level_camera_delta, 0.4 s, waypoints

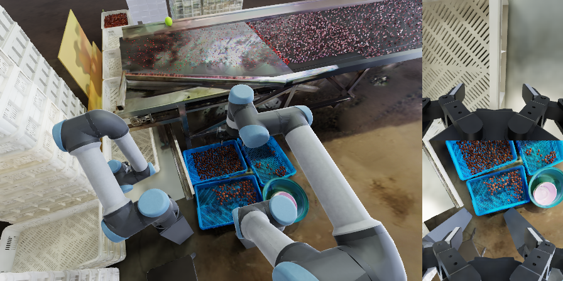R 95 664 436, 0 100 3, 100 0 -8, 85. L -571 1171 511, -9 96 27, 31 28 -91, 83. Camera 1292, 0 83 56, 100 0 0

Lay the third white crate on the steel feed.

R500500500 L503477492499500499502
